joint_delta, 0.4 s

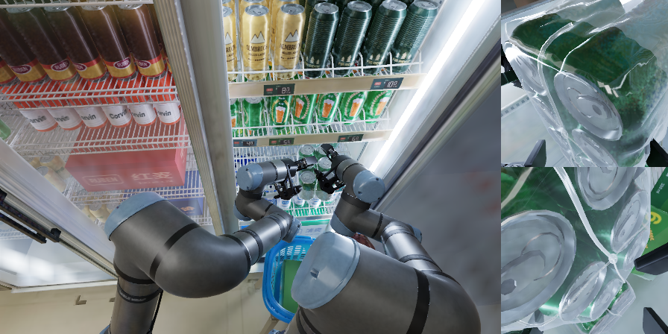R joints 62 -75 119 -185 -65 215, 685 -297 137, 82 4 -57, 44 61 66, 88. L joints 53 -57 102 -196 -105 129, 663 -213 115, 51 -72 -48, 18 63 -76, 88. Camera 73 2 890, 60 0 -80, -1 -100 0

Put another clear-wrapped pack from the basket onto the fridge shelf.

R507510492499502498500 L501506494487497507499
